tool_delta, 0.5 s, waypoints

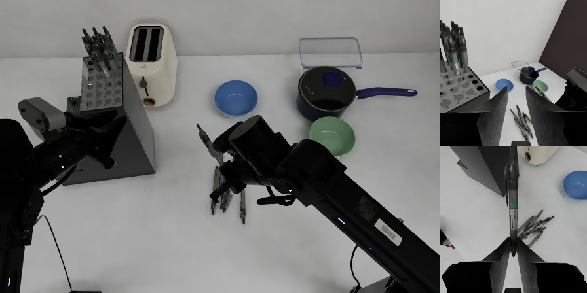R 7 651 267, -45 83 33, 73 13 67, 10. L -188 513 310, 65 23 73, 76 -25 -60, 25. Camera 902, -1 90 44, 100 1 0

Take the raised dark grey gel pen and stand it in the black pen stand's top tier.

R521513466507518485490 L472567520497500471501
